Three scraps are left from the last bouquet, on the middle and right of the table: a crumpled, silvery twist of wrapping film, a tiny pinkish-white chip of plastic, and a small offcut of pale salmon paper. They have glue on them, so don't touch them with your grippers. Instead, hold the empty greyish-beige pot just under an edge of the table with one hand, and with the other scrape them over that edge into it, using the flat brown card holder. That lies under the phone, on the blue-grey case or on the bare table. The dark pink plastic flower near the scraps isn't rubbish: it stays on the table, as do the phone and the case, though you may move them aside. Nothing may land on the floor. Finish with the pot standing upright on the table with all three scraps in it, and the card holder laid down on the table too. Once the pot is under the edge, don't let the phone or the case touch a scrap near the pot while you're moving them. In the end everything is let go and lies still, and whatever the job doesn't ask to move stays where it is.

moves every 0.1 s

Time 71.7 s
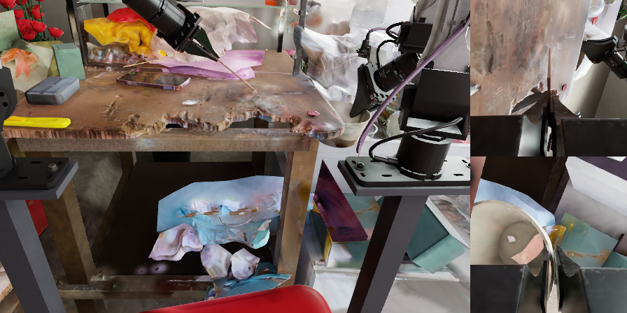C531 R576584447454571554588525541007 L489545430560561551562424519002

L445465482510507488499
L445467480509508489499
L445471476508508490499
L445476474507509491499
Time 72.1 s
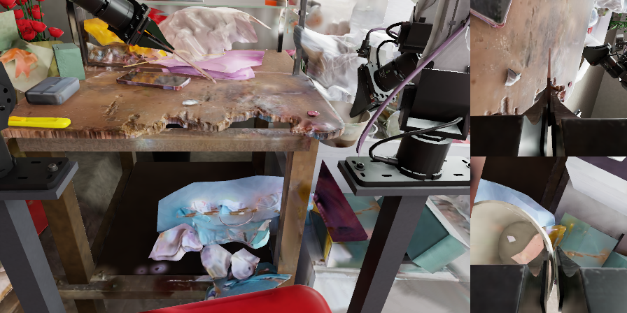C531 R576584447454571554588525541007 L465541428559557557558421520002

L445479472506510492499
L446482471506511493499
L455490470506511493499
L464498470507512493499
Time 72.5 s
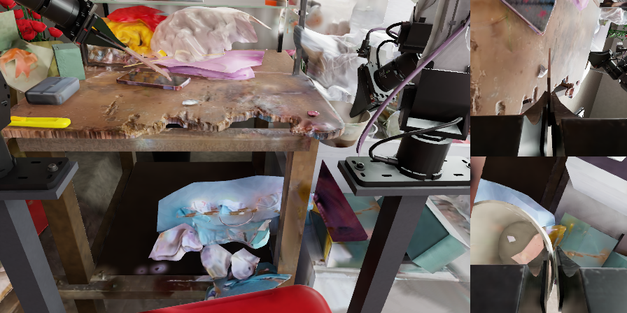C531 R576584447454571554588525541007 L442541424557557559556421523002

L484507473507513493499
L497512478508513493499
L509506484508513493499
L511496491509511493499
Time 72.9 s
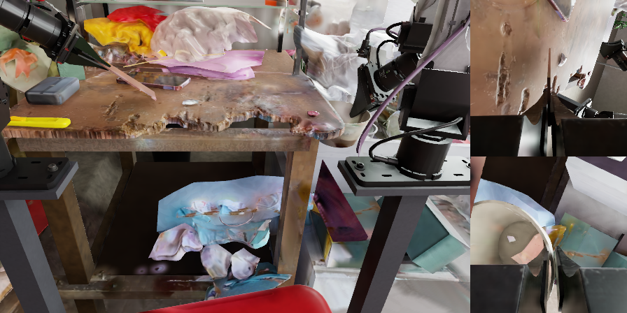C531 R576584447454571554588525541007 L437549418560559554557421523002

L510484499511508493499
L509482501511507493499
L508482501511506493499
L508482501511506493499
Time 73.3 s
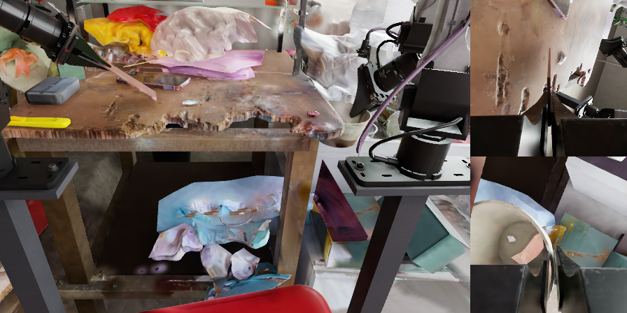C531 R576584447454571554588525541007 L437548418562557554556420520002

L508484500510506494499
L508486499508505495499
L506487500506504496499
L504490500504503497499
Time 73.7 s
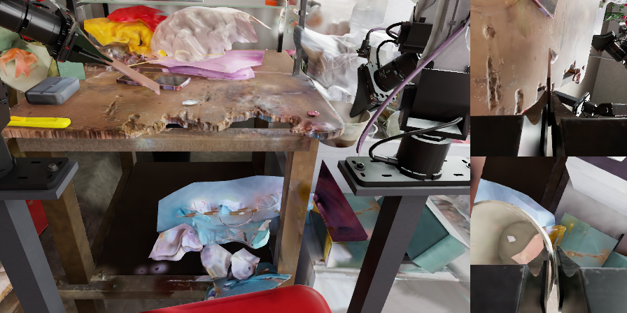C531 R576584447454571554588525541007 L439545418566551555554417513002

L502495499
L501498499
hold
hold
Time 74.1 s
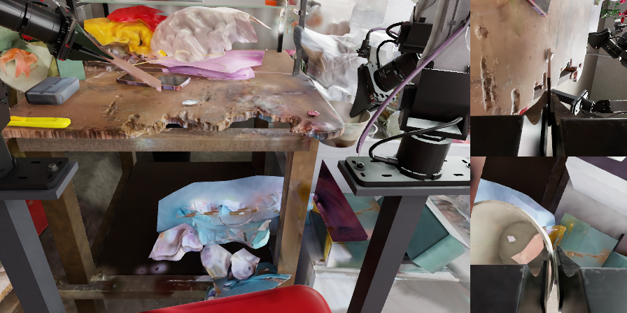C531 R576584447454571554588525541007 L439544418568549555552416511002

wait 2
L501509501
L503517502
L506525503
L507532503
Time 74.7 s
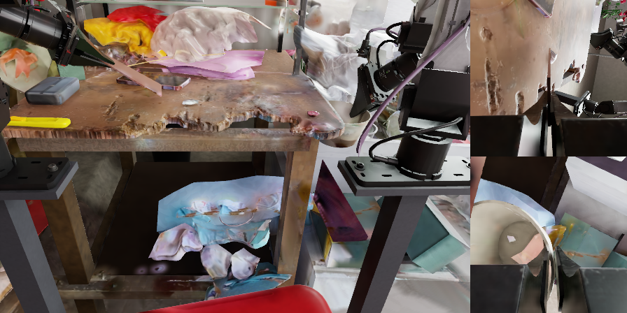C531 R576584447454571554588525541007 L440548418568548555553415509002

L508530504
L507526506
L516517509500497501499
L526511511499496501499
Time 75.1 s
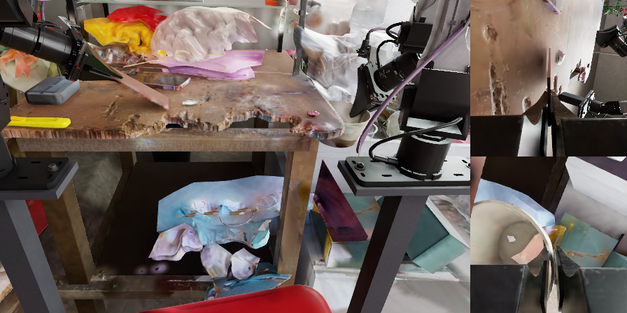C531 R576584447454571554588525541007 L444554418569548554552415508002

L536507513499495501499
L537506516498492501499
L536507518497490501499
L535508520497489501499
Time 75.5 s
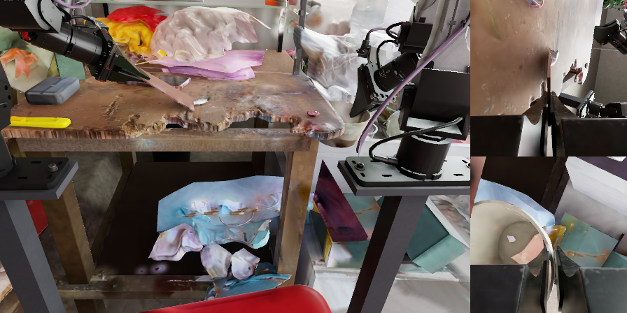C531 R576584447454571554588525541007 L458554419570548552553415506002

L534508523497491501499
L534506526498492501499
L535505531499495502499
L536506532499497502499
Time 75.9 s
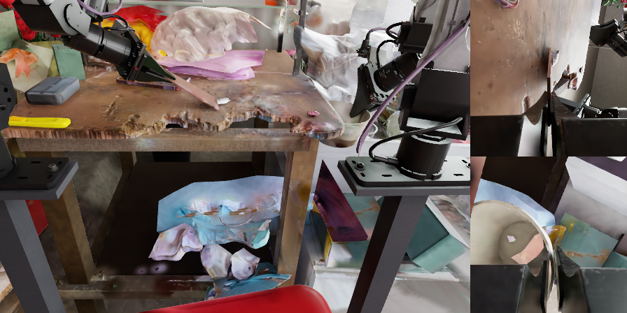C531 R576584447454571554588525541007 L471555423572548550552415506002

L536507530499499502499
L537508527499501502499
L539508522499501502499
L541508519499501503499
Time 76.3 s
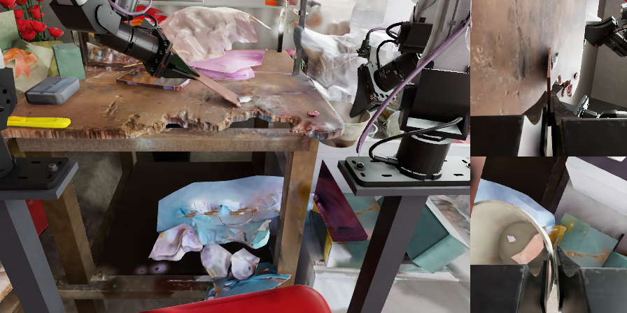C531 R576584447454571554588525541007 L483555429576547545552415502002

L542508515499500503499
L542509514498498503499
L542510512497496503499
L542510511497494503499
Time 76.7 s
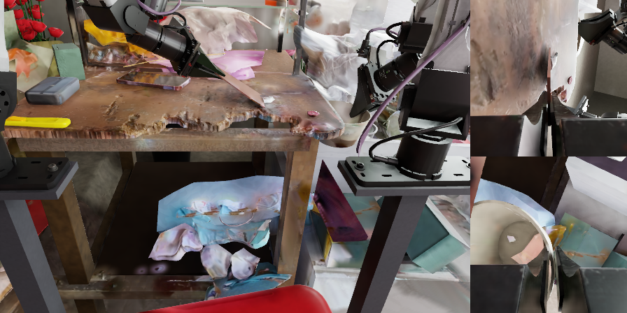C531 R576584447454571554588525541007 L497555431578547542552415497002

L542510511497493503499
L542511511496492503499
L542511512496492503499
L542511512496492503499
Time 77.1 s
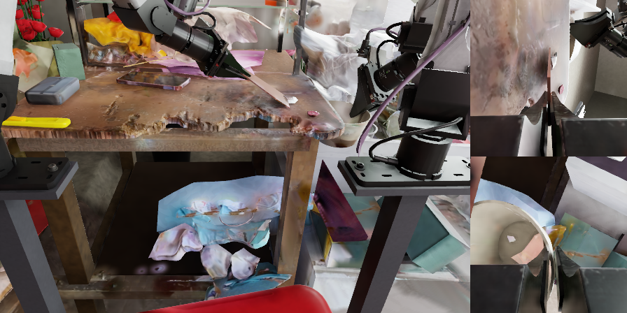C531 R576584447454571554588525541007 L511554432578547541553415497002

L540512511497492503499
L537512511497491503499
L535513510497491503499
L534512510497491503499
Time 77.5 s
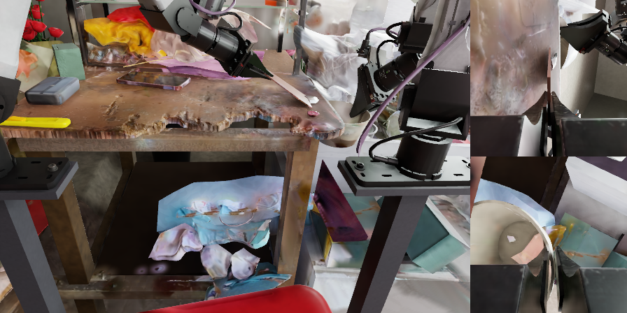C531 R576584447454571554588525541007 L523554433577547542553415498002

L523513509497492503499
L521513509497492503499
L519513509497493503499
L522513509497493502499
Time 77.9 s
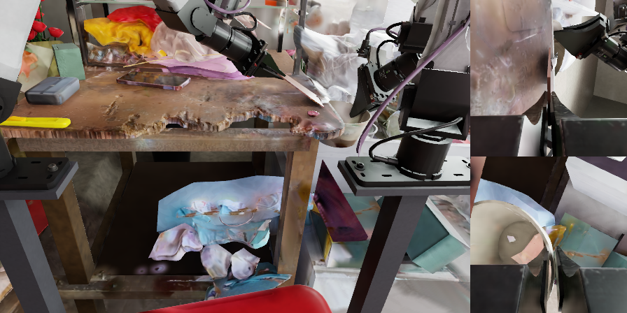C531 R576584447454571554588525541007 L529554434577548543553415499002

L518513507497494502499
L515513506497494502499
L513513507498494503499
L514513506498494503499
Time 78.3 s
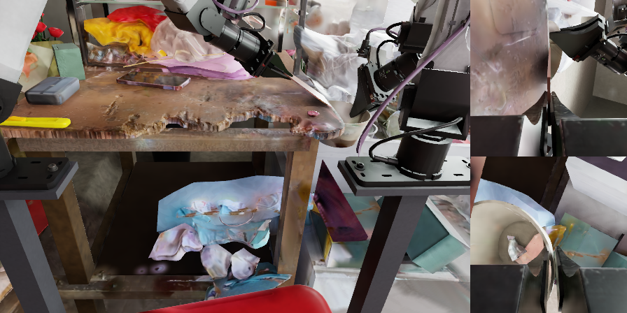C531 R576584447454571554588525541007 L533555434577548543553415500002

L514513505498494503499
L514513505498494502499
L513513506498494502499
L511513506498494502499
